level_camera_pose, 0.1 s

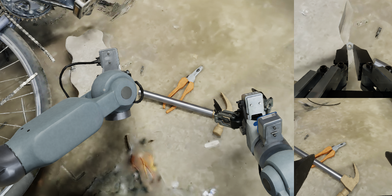R 221 962 359, -19 58 79, 96 -4 27, 101. L -95 1059 451, -9 87 49, 98 0 18, 10. Camera 1188, 0 94 34, 100 0 0
R555741340481558579596496527101 L476765363491587549598500518010

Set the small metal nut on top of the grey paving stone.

L471765366490587549598500521000
